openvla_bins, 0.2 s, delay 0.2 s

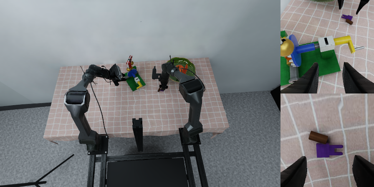R 168 -59 1110, 2 46 89, 12 -88 46, 59. L -112 -107 1015, 75 9 66, 29 85 -45, 29. Camera 1011, -2 -46 -89

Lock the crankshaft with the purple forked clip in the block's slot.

128 130 132 128 128 128 153 128 128 128 128 128 128 76
